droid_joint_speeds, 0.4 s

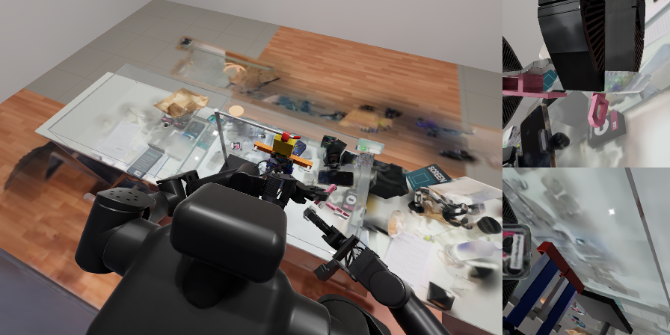R joints 39 -75 -3 -129 73 -11 0, 348 -167 104, 56 68 -48, -14 64 75, 49. L joints -34 17 -52 -109 -97 -38 -37, 427 -188 150, 48 -73 -49, 54 68 -49, 20. Camera 22 -66 894, 46 21 -86, 41 -91 0

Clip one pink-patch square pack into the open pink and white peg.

[0.00, 0.00, 0.00, 0.00, 0.00, 0.00, 0.00, 0.63, 0.00, 0.00, 0.00, 0.00, 0.00, 0.00, 0.00, 1.00]
